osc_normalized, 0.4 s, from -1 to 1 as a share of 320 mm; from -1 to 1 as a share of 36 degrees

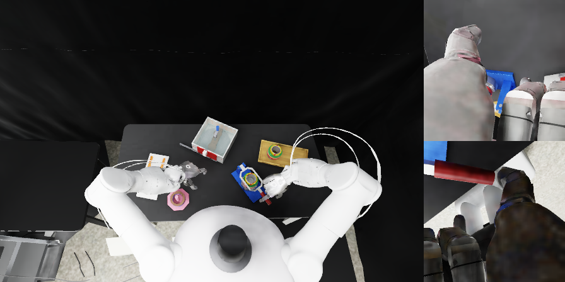R 281 -226 129, -5 2 -100, 20 -98 -4, 67, tips -49 -63 197, -45 -140 197, -18 -80 94, 2 -80 88, 23 -81 82. L 372 130 101, -10 -18 -98, 88 -47 0, 76, tips -51 59 197, -50 148 197, -17 77 97, 3 78 92, 24 78 85. Camera 8 50 1295, 45 1 -90, 0 -100 -1

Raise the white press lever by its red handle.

[-0.005, 0.001, -0.017, 0.001, -0.001, 0.004, -0.29, 0.002, -0.004, 0.000, 0.000, 0.000, 0.000, 0.000, 0.000, 0.000, 0.000, 0.000, 0.000, 0.000, 0.000, 0.000, 0.000, 0.000, 0.000, 0.000, 0.000, 0.000, -0.64, 0.000, 0.000, 0.000, 0.000, 0.000, 0.000, 0.000, 0.000, 0.000, 0.000, 0.000, 0.000, 0.000, 0.000, 0.000]
